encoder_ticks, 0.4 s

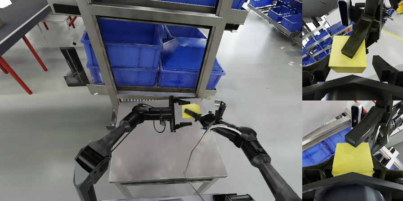R joints 2 63 -48 87 41 -48, 321 -138 276, 71 67 -21, -36 60 71, 57. L joints -34 109 -92 -91 54 -50, 320 -126 271, 2 -100 -7, -88 2 -48, 81. Camera -83 36 814, 67 0 -74, -3 -100 -3
2071,2770,1506,3039,2514,1507,57,1661,3285,1005,1011,2664,1481,81

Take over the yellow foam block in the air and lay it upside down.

2069,2769,1509,3041,2526,1503,48,1660,3285,1005,1011,2663,1481,84
